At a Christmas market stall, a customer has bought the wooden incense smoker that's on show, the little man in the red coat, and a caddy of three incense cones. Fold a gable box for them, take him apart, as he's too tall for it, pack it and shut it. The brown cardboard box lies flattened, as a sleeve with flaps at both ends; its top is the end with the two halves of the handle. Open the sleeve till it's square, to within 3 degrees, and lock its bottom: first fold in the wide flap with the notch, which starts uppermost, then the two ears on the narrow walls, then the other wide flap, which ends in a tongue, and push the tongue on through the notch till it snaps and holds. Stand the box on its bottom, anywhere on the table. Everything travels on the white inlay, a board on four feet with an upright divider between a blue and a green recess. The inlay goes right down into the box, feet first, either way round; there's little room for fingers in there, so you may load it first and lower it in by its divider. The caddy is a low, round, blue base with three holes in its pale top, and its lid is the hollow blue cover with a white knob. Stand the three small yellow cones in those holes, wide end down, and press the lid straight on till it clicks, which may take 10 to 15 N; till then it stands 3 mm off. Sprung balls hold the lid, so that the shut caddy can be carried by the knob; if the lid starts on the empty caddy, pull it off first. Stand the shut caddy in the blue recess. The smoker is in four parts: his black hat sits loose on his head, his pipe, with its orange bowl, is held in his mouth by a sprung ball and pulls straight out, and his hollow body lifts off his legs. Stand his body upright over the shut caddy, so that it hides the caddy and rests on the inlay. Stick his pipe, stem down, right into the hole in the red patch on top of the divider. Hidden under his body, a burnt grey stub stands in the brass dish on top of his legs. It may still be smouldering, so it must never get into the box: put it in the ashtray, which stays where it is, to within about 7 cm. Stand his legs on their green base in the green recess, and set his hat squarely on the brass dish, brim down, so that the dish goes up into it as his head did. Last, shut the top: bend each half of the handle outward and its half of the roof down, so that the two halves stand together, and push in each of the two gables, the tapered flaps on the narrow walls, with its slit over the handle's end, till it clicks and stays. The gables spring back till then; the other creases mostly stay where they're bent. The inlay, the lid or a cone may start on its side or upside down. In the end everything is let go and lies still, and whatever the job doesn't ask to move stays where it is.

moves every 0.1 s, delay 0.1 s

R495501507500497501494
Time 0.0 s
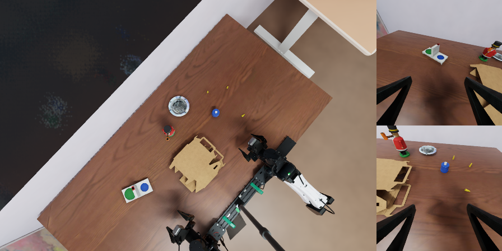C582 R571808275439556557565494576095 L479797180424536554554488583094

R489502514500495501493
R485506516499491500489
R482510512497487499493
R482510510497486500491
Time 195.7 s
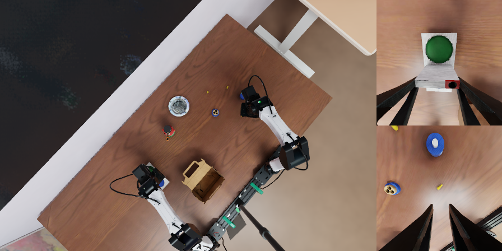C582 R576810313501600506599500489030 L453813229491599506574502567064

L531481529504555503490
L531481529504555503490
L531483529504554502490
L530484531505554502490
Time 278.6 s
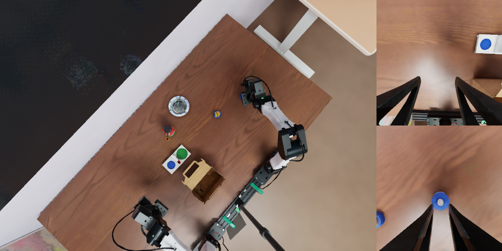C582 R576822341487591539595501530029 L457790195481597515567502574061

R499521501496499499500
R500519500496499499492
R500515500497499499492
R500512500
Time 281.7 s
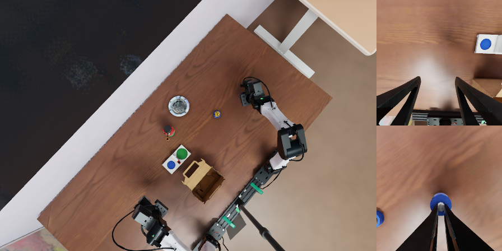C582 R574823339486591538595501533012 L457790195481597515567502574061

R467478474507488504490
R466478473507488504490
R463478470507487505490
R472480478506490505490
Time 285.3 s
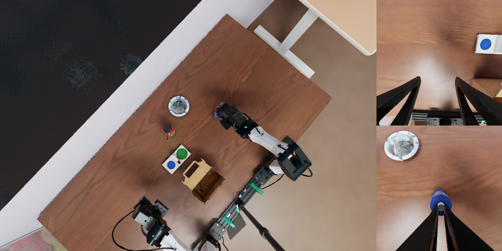C582 R542816312460582542574501568012 L457790195481597515567502574061

hold
R499500500
R498500499500499500490
R498500499
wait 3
R496504502
R493509505501499501490
R494514504500499500490
R498522500497499497490
R501525497495499496490
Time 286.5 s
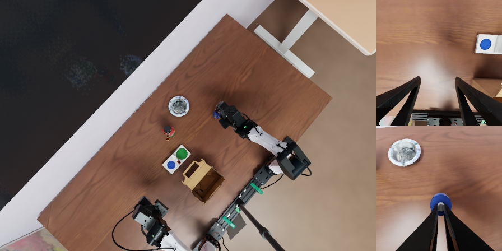C582 R539816314458579544573501568012 L457790195481597515567502574061

R501524498495499496490
R501520498496499496490
R501518498497499497490
R500513499498499498490
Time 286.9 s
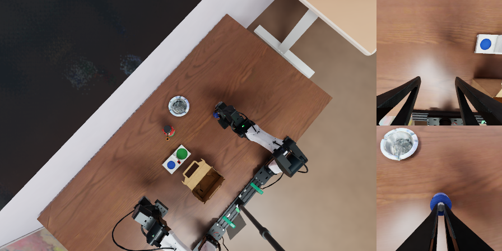C582 R539820314460581542573501568012 L457790195481597515567502574061

R501512498497499498490
R502513497497499497490
R502512497497499497490
R501512498498499498490
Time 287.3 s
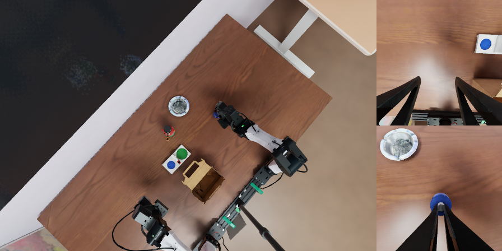C582 R539821314459581542573501568012 L457790195481597515567502574061

R499512500
R498510501499500499490
R497506502
R498507501
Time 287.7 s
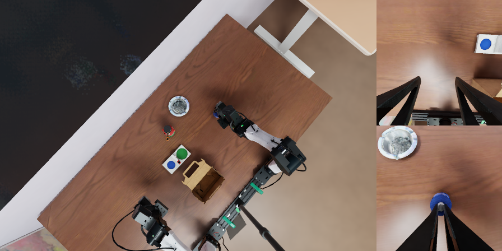C582 R539822314459581542573501568012 L457790195481597515567502574061

R499507501
R500507500
R500508500
R503514496497500497490
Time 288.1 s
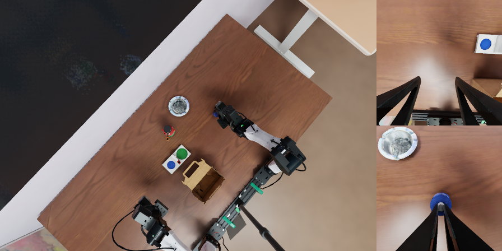C582 R538822314459581542573501568012 L457790195481597515567502574061

R506520493495500496490
R507523492489500490490
R508527492484500485490
R507528492483500484490
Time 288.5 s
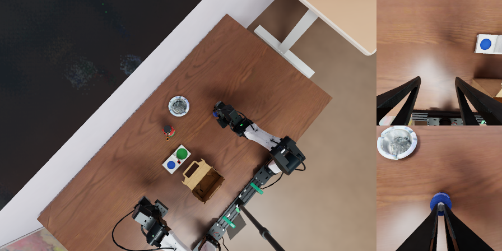C582 R538822315462583539573501568012 L457790195481597515567502574061

R509531490484500485490
R511534488484500485490
R513537486484500485490
R517542482485500486490
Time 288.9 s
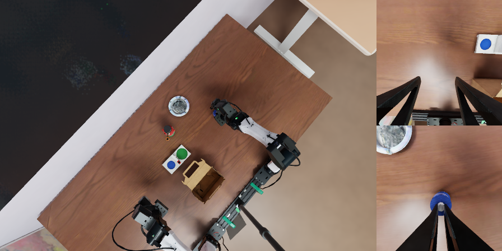C582 R537822315470591530573501568012 L457790195481597515567502574061

R521546479486500487490
R524549476486500487490
R525551474485500486490
R526552473485500486490
R527551472485500486490
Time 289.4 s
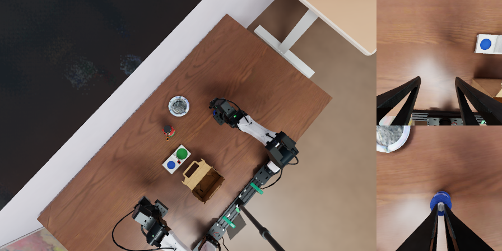C582 R537822315472592528573501568012 L457790195481597515567502574061

R529554471484501485490
R530556469484500485490
R531558468483500484490
R531557469483500484490
R530556469484501485490
R530556469484501485490
R530556469484500485490
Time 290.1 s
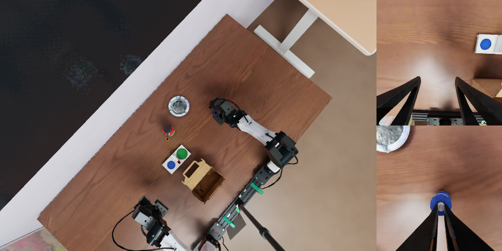C582 R537822315473592528573501568012 L457790195481597515567502574061

R530556469484500485490
R530556469484500485490
R530556469484501485490
R530556469484501485490
R530556469484500485490
R530556469484500485490
R526548473487500488490
R522540477490500491490
R519533481493500494490
R517529483494500495490
R513523487495500496490
R510518490495501496490
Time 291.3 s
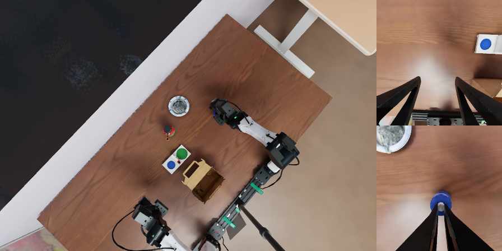C582 R537822315471591530573501568012 L457790195481597515567502574061

R506510494496501497490
R503503498498500499490
R503500497
R504498497
R505498498
R504497500
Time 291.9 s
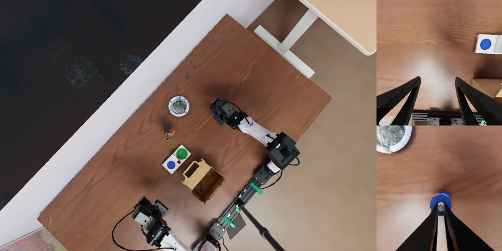C582 R537822315471591530573501568012 L457790195481597515567502574061

R504497500
R505497501
R505497501
R505497501
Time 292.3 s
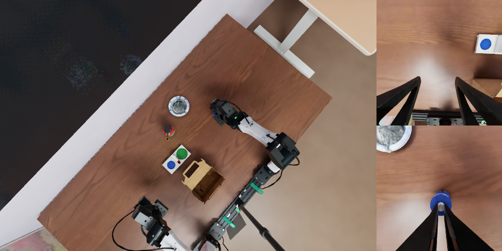C582 R538822315471591530572501569012 L457790195481597515567502574061

R504497501
R505497501
R503497502
R502497502
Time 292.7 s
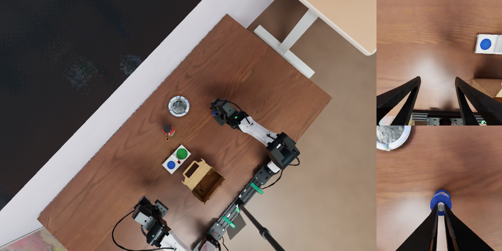C582 R538822315471592528572501569012 L457790195481597515567502574061

R500497502
R500497502
R499497502
R499498502
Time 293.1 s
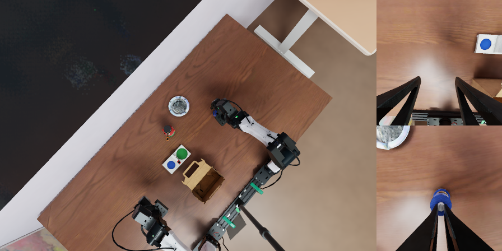C582 R539822314472592527573502569012 L457790195481597515567502574061

R499498502
R499498502
R499498502
R499498502
R499498502
R499498502
R499498501
R499498501
R499498501
R499499501
R499499501
R499499501
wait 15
R499500501
R499500503501501501490
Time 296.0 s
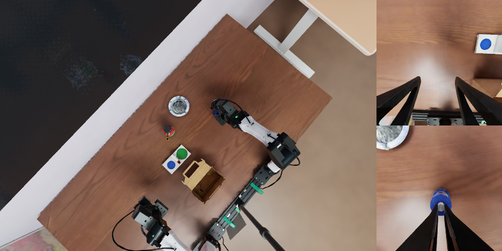C582 R539822315472592528573502569012 L457790195481597515567502574061

R498500504
R499501504501501501490
R500502503
R501503501
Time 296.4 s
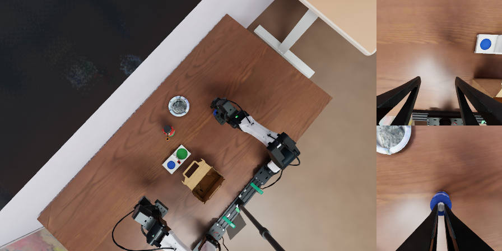C582 R538821316470591530573501569012 L457790195481597515567502574061

R502504500
R502504500
R502504500
R502504500
R502504500
R502504500
R502503500
R502503499
R501503499
R501503499
R501503499
R501503499
R501503499
R501503499
R501503499
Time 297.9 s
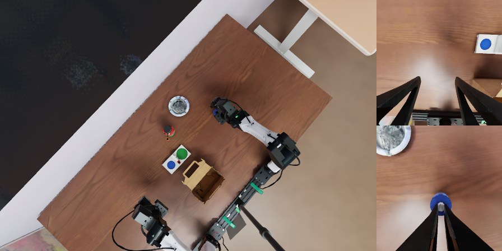C582 R538821317470591530573501568012 L457790195481597515567502574061

R501502499
hold
hold
hold
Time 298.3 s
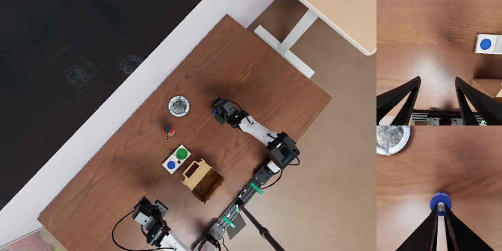C582 R538822316470591530573501568012 L457790195481597515567502574061

R502501500
R502501501
R502502501
R501503499
R501503499
R501503499
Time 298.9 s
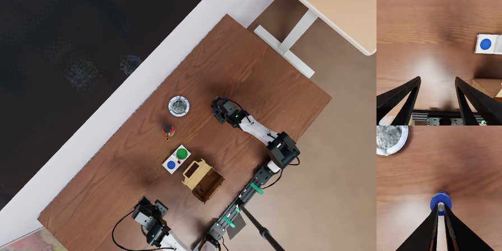C582 R539822317471591530574501568012 L457790195481597515567502574061

R501503498
R501503498
R501503498
R501503497
R501504497
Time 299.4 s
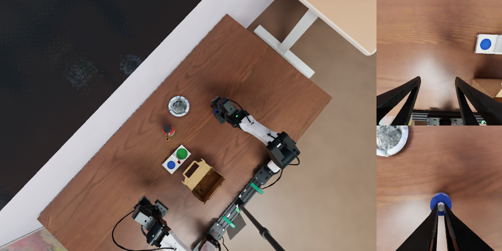C582 R538822317470591530574501568012 L457790195481597515567502574061

R501504497
R501503498
R500501498
R500501498
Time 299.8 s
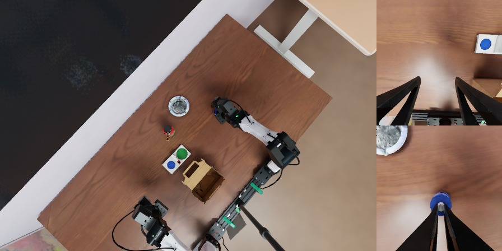C582 R539822317471591530574501568012 L457790195481597515567502574061

R500501498
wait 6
R501497499
R500493499
R500489499
R500484500
R501479499
R501475498
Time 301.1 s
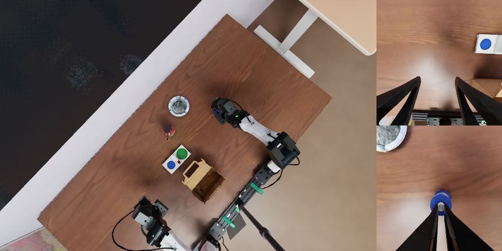C582 R540822316472592528573501568012 L457790195481597515567502574061

R502475498502501502490
R501476499503501503490
R501478499504501504490
R502480498504501504490
